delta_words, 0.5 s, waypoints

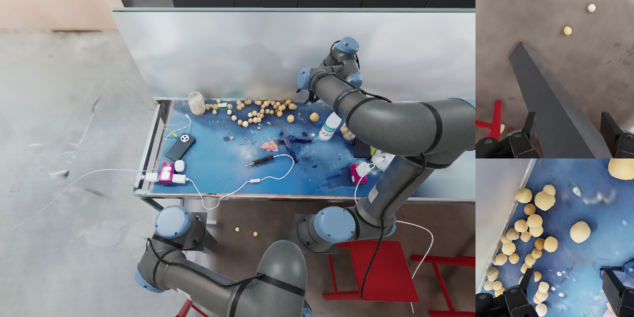R 313 767 759, -29 95 11, 46 24 -85, 67. L 230 1193 -18, 1 88 48, -59 -39 71, 65. Camera 952, -1 88 47, 100 1 0

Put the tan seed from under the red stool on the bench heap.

R near 1 tipaway 0 close 1 L left 30 down 250 near 130 tipnear 11 cw 7 tipleft 7 open 1
